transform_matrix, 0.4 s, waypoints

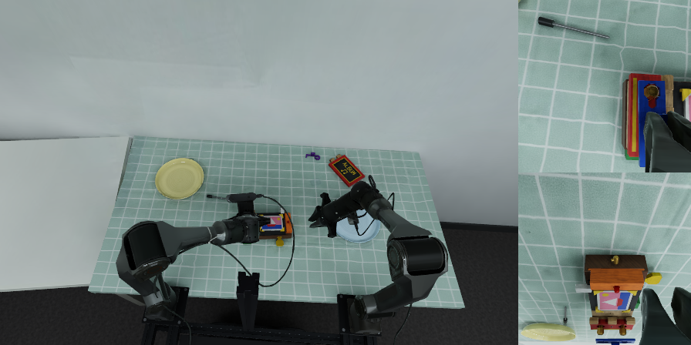R 251 -152 103, -6 49 -87, -99 -11 1, 15. L 247 71 109, 50 7 -87, 12 -99 -1, 9. Camera -141 30 1025, 53 1 -85, 6 -100 3
right matrix: 0.091 -0.994 -0.064 0.251 -0.865 -0.111 0.489 -0.152 -0.493 0.011 -0.870 0.103; gripper: 0.015
left matrix: 0.860 0.120 0.496 0.247 0.096 -0.993 0.072 0.071 0.501 -0.014 -0.866 0.109; gripper: 0.009

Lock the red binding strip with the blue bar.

right matrix: 0.088 -0.994 -0.065 0.251 -0.865 -0.109 0.490 -0.152 -0.494 0.013 -0.869 0.103; gripper: 0.016
left matrix: 0.861 0.113 0.496 0.247 0.093 -0.994 0.064 0.069 0.500 -0.009 -0.866 0.107; gripper: 0.000
